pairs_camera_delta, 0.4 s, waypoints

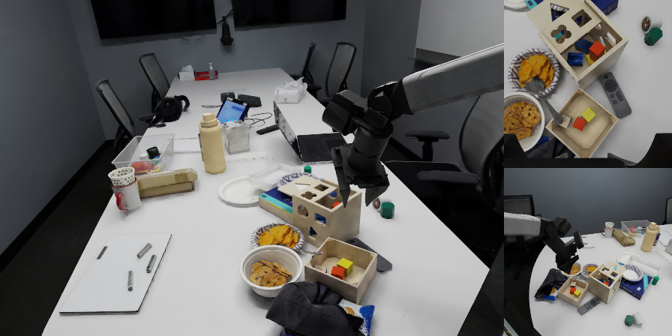R 223 73 708, 3 57 82, 100 -6 1, 46. Camera 618, -8 -90 -42

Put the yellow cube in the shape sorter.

position x=+0 y=+72 z=+68 rotation rx=-8.0 ry=+30.3 rz=+19.4 grip=-2
